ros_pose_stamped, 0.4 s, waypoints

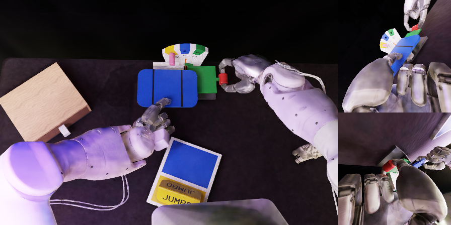R 618 -113 57, 2 47 -88, -100 2 -1, 30, tips -56 -75 197, -51 -111 197, -28 -77 100, -9 -79 93, 10 -87 83. L 543 58 82, 70 -72 -3, -3 2 -100, 5, tips -42 89 190, -44 101 191, -23 75 103, -3 77 97, 16 85 87. Camera 172 64 1050, 33 -1 -95, -2 -100 0
right_pose: {position: {x: 0.6182, y: -0.1134, z: 0.0573}, orientation: {x: -0.678, y: 0.694, z: 0.167, w: 0.175}}
right_gripper: {position: 0.0296}
right_thumb: {thumb_x: -0.0565, thumb_y: -0.0754, thumb_z: 0.1971}
right_index: {index_x: -0.0511, index_y: -0.1113, index_z: 0.1966}
right_middle: {middle_x: -0.0276, middle_y: -0.0766, middle_z: 0.0997}
right_ring: {ring_x: -0.0088, ring_y: -0.0790, ring_z: 0.0931}
right_little: {little_x: 0.0095, little_y: -0.0869, little_z: 0.0828}
left_pose: {position: {x: 0.5430, y: 0.0576, z: 0.0821}, orientation: {x: -0.272, y: 0.666, z: -0.644, w: 0.260}}
left_gripper: {position: 0.0048}
left_thumb: {thumb_x: -0.0424, thumb_y: 0.0888, thumb_z: 0.1903}
left_index: {index_x: -0.0436, index_y: 0.1014, index_z: 0.1907}
left_middle: {middle_x: -0.0226, middle_y: 0.0752, middle_z: 0.1026}
left_ring: {ring_x: -0.0029, ring_y: 0.0771, ring_z: 0.0969}
left_little: {little_x: 0.0156, little_y: 0.0847, little_z: 0.0873}

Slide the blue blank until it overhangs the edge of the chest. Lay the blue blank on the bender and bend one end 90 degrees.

right_pose: {position: {x: 0.6182, y: -0.1134, z: 0.0573}, orientation: {x: -0.679, y: 0.693, z: 0.168, w: 0.175}}
right_gripper: {position: 0.0088}
right_thumb: {thumb_x: -0.0564, thumb_y: -0.0753, thumb_z: 0.1971}
right_index: {index_x: -0.0508, index_y: -0.1107, index_z: 0.1964}
left_pose: {position: {x: 0.5634, y: 0.0458, z: 0.0695}, orientation: {x: -0.270, y: 0.668, z: -0.644, w: 0.258}}
left_gripper: {position: 0.0000}
left_index: {index_x: -0.0434, index_y: 0.1010, index_z: 0.1905}
